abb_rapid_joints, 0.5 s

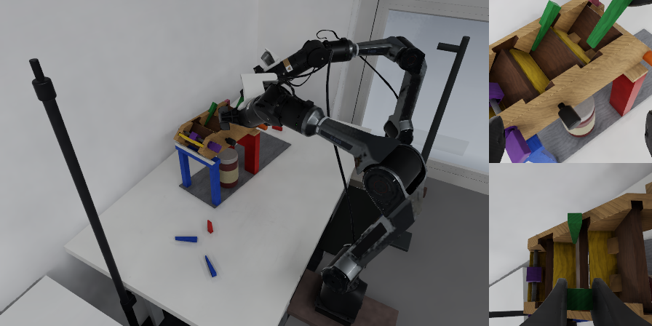R joints 35 95 -88 -4 28 66, 413 -6 299, 71 46 -53, -12 -66 -74, 14. L joints -14 76 -73 -31 46 43, 354 133 304, 62 -48 -62, -67 -74 -9, 88. Camera -27 787 775, 38 -68 -63, -87 -49 0
T_ROB_R: MoveAbsJ [35.4,95.2,-87.7,-4.3,28.5,65.7], vmax, fine, tool0;
T_ROB_R: g_MoveTo 13.8;
T_ROB_L: MoveAbsJ [-13.8,76.3,-73.3,-30.6,45.8,42.6], vmax, fine, tool0;
T_ROB_L: g_MoveTo 87.7;

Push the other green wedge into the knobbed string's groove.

T_ROB_R: MoveAbsJ [35.7,96.3,-88.2,-3.9,28.4,65.3], vmax, fine, tool0;
T_ROB_R: g_MoveTo 0.0;
T_ROB_L: MoveAbsJ [-13.8,76.3,-73.3,-30.6,46.1,42.3], vmax, fine, tool0;
T_ROB_L: g_MoveTo 88.0;
